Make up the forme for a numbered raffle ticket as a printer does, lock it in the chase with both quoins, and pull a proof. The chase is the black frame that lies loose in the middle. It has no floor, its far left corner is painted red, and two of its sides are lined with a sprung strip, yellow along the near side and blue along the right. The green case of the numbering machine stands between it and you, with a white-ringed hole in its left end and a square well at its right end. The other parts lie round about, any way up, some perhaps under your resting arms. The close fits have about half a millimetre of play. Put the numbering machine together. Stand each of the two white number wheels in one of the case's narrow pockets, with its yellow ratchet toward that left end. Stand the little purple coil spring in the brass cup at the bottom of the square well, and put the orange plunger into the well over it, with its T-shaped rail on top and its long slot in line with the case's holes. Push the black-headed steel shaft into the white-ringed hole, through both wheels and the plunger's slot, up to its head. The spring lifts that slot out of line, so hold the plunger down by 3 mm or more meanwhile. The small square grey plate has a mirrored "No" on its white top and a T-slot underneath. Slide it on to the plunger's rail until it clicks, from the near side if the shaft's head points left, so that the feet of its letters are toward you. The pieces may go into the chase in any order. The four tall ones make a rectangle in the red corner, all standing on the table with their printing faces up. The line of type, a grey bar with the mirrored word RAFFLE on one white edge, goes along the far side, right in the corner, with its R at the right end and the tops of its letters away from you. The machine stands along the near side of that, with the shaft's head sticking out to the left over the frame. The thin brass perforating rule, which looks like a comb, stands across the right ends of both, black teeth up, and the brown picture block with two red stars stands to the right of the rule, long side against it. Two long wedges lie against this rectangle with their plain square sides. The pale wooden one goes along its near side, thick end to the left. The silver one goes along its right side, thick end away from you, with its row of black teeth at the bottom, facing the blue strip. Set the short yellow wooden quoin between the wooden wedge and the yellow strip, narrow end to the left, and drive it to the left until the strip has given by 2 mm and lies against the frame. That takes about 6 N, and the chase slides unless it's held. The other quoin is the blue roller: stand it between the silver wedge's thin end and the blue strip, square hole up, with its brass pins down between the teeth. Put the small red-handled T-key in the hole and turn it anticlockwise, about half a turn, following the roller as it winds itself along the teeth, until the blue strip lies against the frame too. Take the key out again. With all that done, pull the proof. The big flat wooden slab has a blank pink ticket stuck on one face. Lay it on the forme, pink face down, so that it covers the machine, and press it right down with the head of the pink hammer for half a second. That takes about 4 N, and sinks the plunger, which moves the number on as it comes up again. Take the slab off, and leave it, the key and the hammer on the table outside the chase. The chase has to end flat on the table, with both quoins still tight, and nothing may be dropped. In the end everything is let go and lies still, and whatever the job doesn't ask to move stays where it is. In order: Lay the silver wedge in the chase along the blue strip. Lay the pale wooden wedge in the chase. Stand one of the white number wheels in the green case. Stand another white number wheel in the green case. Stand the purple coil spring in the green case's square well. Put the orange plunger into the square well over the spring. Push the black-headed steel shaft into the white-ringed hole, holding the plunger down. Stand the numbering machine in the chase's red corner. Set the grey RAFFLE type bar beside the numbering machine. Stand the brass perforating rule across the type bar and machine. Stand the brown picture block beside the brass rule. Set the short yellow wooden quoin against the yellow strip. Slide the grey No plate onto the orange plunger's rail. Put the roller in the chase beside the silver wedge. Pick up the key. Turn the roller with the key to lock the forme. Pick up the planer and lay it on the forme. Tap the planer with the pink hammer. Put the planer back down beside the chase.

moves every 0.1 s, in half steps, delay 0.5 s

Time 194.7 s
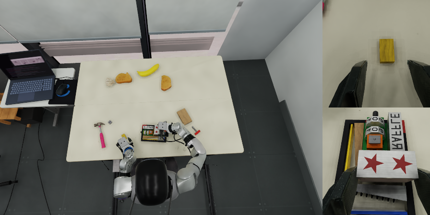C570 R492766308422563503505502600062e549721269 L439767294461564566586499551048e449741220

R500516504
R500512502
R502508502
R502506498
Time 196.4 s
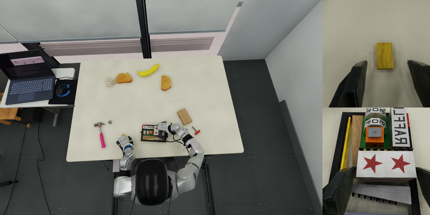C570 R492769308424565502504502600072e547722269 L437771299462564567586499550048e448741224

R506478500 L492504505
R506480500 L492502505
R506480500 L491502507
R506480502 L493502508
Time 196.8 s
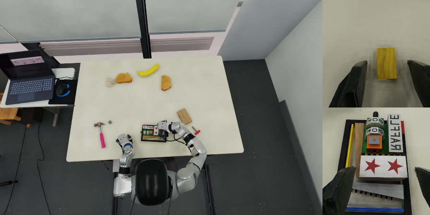C570 R493763308424565502504501600072e550719270 L436774301462565566586500551048e447741226

R506484502 L494502506
R502488502 L494502504502498500494
R500492500 L494500504502498500494
R500494502 L494498502
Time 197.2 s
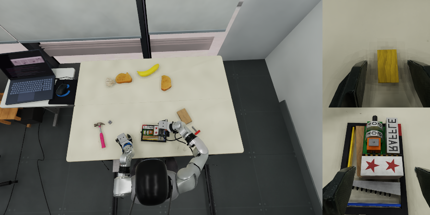C570 R494761308424565502504501600072e552718269 L435775301462565566586500551048e447741227

R500496502 L496498502
R502496502 L496496502
L496498502
L496498502500498500467
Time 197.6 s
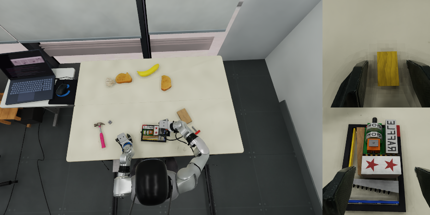C570 R494759308424565502504502600072e552717269 L435775302462565566586499551043e447741227

L498498502500500500467
L500500500500500500480
L502502498500500498489
L502500500500500498489
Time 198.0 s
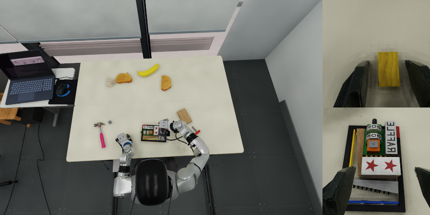C570 R494758309423564502504502600072e553717269 L435775302461564566586499551043e447741227

L502500500500500500489
L502500500
hold
hold
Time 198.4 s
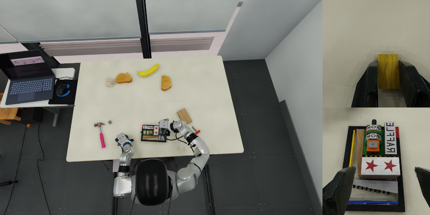C570 R495758309423564502505502600072e553717269 L434775302461564566586499551021e447741228

hold
R498498498510492499478
R498494494520484495479
R499490492531474490488
R497490490533468488500
R497490492535468488500 L500484500
R497488492537466489500 L500466500
R497488492537468487500 L521450512499512492490
R497486492535468486500 L540444523495522484490
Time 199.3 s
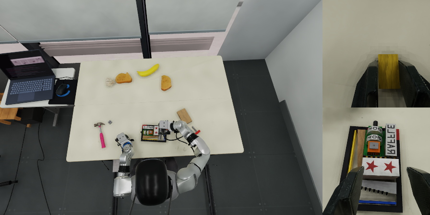C570 R495757308424565502498494600052e554716269 L435775302461564566586499551021e447741228

R496490496525478492500 L535462516495520486490
R496492498525478494500 L543476513493524481490
R496490496529474492500 L555484516492530477490
R498488496535470488500 L569478523492536471490
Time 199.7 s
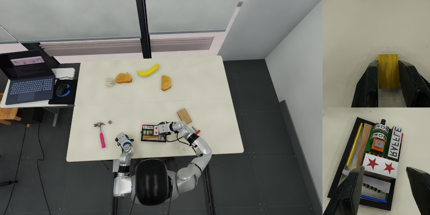C570 R495755306428570501478476595051e555714269 L436771303462564567587499550021e447741229

R498486496537468489500 L571480517490536471490
R496488496537468489500 L572484509488536469490
R498488496537468489500 L574484507488536467490
R498488494537468489500 L572482503488536465490
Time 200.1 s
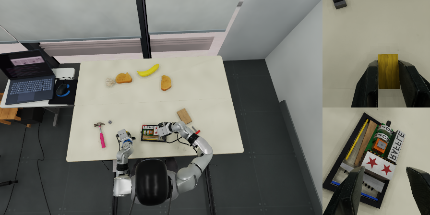C570 R494754305431573502464464586051e556712269 L444765307480570569593490537021e446741235

R498486494537468489500 L570480501488534465490
R498486496537468489500 L570478497489534463490e474482528
R496486496537468489500 L569476495489534463490e466480526
R498488496535468488500 L567474493489532461490
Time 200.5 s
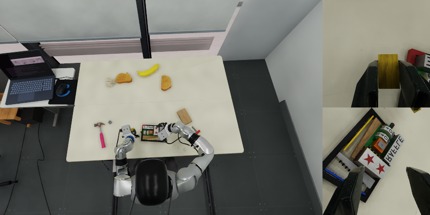C570 R494752304435576505447451569051e557710270 L456761310507574567595476517021e446740242

R498488496535468488500 L571470491489530457490
R498488496537468489500 L561470490489528457490
R498488496537468491500 L555468490489528457490e478480523
R498488496537468489500 L547466489489526457490e475478520
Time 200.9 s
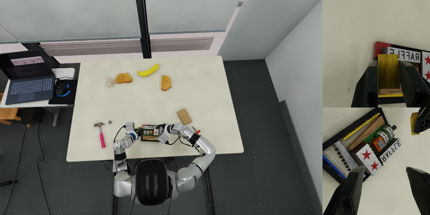C570 R494749303439579509433443547051e558708270 L466758310532575558591459501022e445737249

R498488496535468488500 L545464491491524455490
R498486496535468488500 L545460491491522451490
R498488498535468488500 L533462492491522455490
R498488498537468489500e502498498 L522468496491518455490
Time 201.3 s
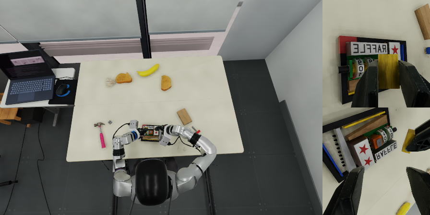C570 R494747303442580515423440521051e559705270 L478753309559567545578438489022e442734253

R498488498537468489500 L516472499491516455490e479474519
R498484498537468491500 L508496503494510468490e473478508
R500484500535468488500 L502516506499504482490
R498484500537468489500 L504516504501502490490
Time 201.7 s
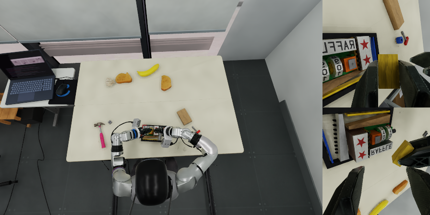C570 R494745302444580520418443495051e559704270 L486748306580551531557420484022e439731256

R498484500537470491500 L497502508
R498486500537470491500 L495494508
R498484500537470489500 L495488510
R498484500537468489500 L495488510
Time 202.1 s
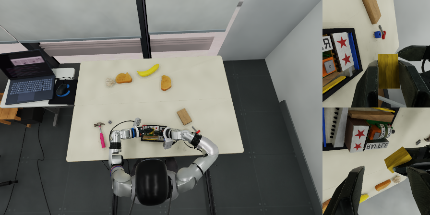C570 R494743301444579525418452468051e560703269 L489748305591535522539409484022e437729258

R498484500535468488500 L495488510
R498488500535470488500 L495488510e488490501
R498492500537470489500 L498490506e488490501
R500502502527480492500 L504492500
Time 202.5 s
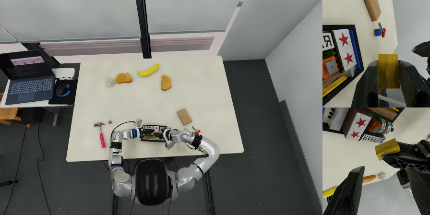C570 R494740300443576531424466445051e561701269 L489750305592534521538409484022e437728258

R502510504514490495500 L506496498
R502518504506496498500
R500520502
R498514504
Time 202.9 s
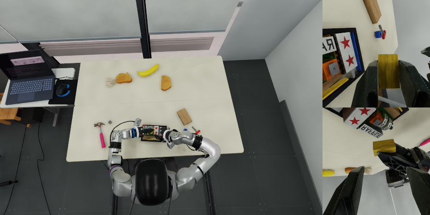C570 R493738299442573535434483427051e561700268 L488749306591534523538409483022e436728258

R498506504
R498504502
R500504502
R500504502
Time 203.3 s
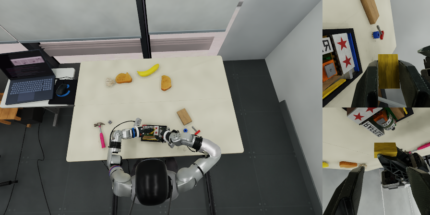C570 R494740300441572537437489423051e562700268 L489748306592533523537409483022e435727258

R500504502
hold
hold
hold
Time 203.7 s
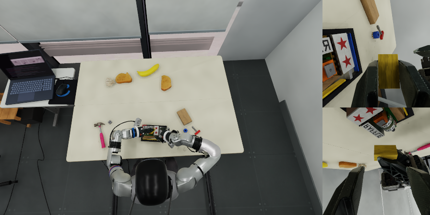C570 R493740300441572537438489423051e562701268 L489748306592533523537409483022e435727258

hold
R490506501500500498511
R480512503500502498511
R477516506502504498507
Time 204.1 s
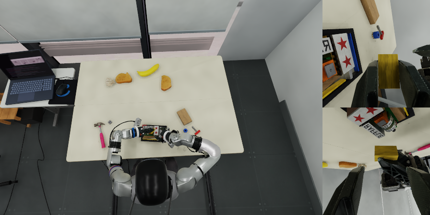C570 R493741300441572537438489422051e562701268 L489748306592533523537409483022e435727258

R483518509
R491510509
R495510508
R495510508
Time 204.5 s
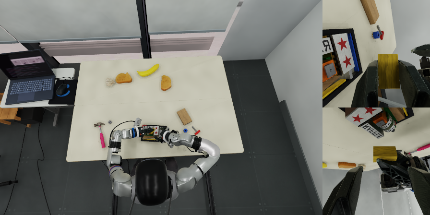C570 R491742299441572536438488422061e560703269 L489748306592533523537409483022e435727258

R491512507
R491512509
R491512509
R493512510
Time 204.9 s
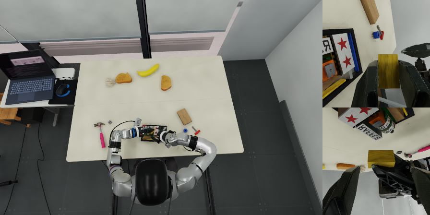C570 R489744300442572538437489423062e558705271 L489748306592533523537409483022e435727258

R496506506
hold
R498500500500498500463
R498498500500498500463
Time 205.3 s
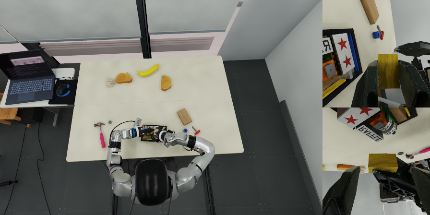C570 R487747302442572538437490423062e556707271 L489748306592533523537409483022e435727258

R500498500500500500476
R498498498500500500490
R498498498500500500490
R498498500500498500490
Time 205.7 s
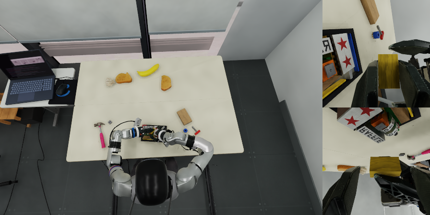C570 R487748303442572538436490423049e555707272 L489748306592533523537409483022e435727258

hold
hold
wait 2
L500502500500500502514
L500502500500500502512
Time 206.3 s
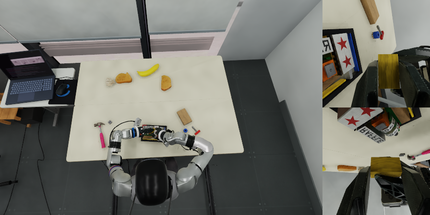C570 R487748303443572538437490423035e555707272 L489748306592533523537409483022e435727258

L486496495500500500508
L474488492
L457482489
L449482488500498500500
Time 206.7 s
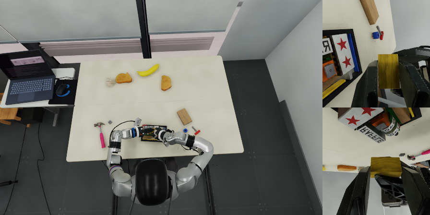C570 R487748303442572538437490423035e555707272 L489748306592533523537409483024e435727258

L448506504503490512500
L455528519506484525500
R502504498496512496490 L462546533508478533515e488496493
R504510494492524493490 L457554541507474539515e494498494
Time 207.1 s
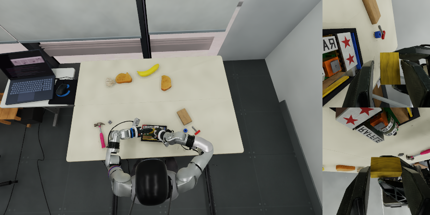C570 R486748302442572538437490423035e555707272 L484747306591534523538409483032e433726257

R501516484487532491490 L461552541507474537509
R501520482485536491490 L461548539506474534500
R502522478481538491490 L453546539505472538500
R505524480481540489490 L447544536505472538500
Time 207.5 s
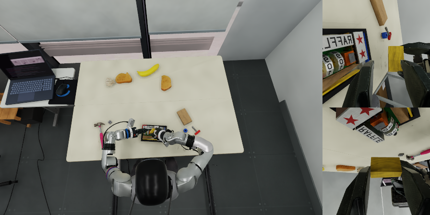C570 R487748303443573539436491424035e554708272 L476750308585544530550415484039e430725255

R505524480481540489490 L443538536507470537500
R504526478481538489490 L441534536507468537500
R507526480481540489490 L437530534508468535500
R505526480483540489490 L436526530506468534500
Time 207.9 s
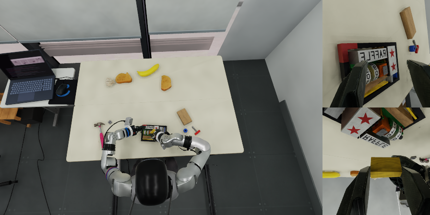C570 R487750301457578545421490440035e551711274 L470758314568559544569428490047e430725255

R507524480483540487490 L430522527506466534500
R507526480483540487490 L430518523506466534500
R507526480481540487490 L428512519506466534500
R507526480481540487490e467484520 L429508517504466532500
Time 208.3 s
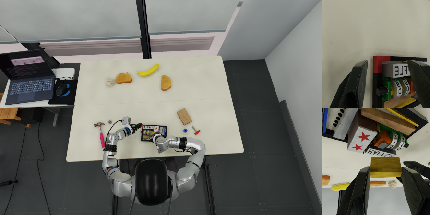C570 R487753299472585545408491461035e546716274 L461764320546569556583444501047e431727254

R507532482483538487490e468474524 L427506511504464532500
R507540482483536489490 L425504507504462532500
R507550484486524493490 L424500501504462532500
R504544494494510496490 L426496499504462530500
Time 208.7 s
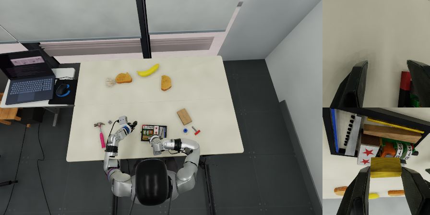C570 R488757296489590542401495485035e539719275 L450767324521574564590460516047e432729253

R502540500e492492505 L428492493502462528500
R496538502e489488509 L429490489502460528500
R498526498 L431488481502460528500
R503518492 L435488479502462526500
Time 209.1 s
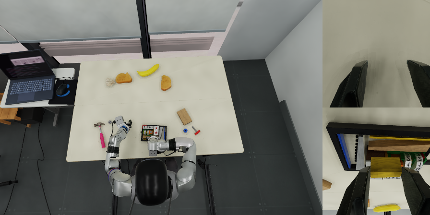C570 R488762294503594535400501506035e534717278 L439768325494575566591476535047e433730252

R496506494 L451488485503474520500
R496502494e493484510 L461492485501478516500
R496502494e493480512 L465496484501478516500
R499504492 L465498482501478514500
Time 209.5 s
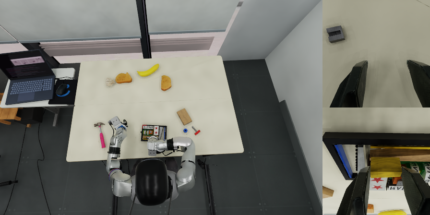C570 R489768295505594535400502508035e533716278 L428767324469572563583488555047e434731251

R501506492 L469498484501482514500
L475498486499488512500
L485506491499492508500
Re491480509 L488512493500496506500
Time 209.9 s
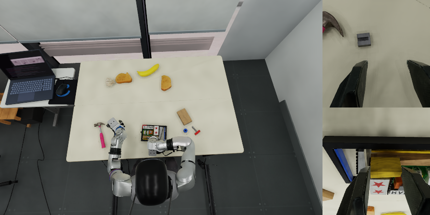C570 R489768295504593535400502507035e532715279 L421765321454568557575495566047e436732250

Re491476511 L488518493500496506500
L490518495499498508500
R502504498 L494514496499498508500
L494508496498500506500
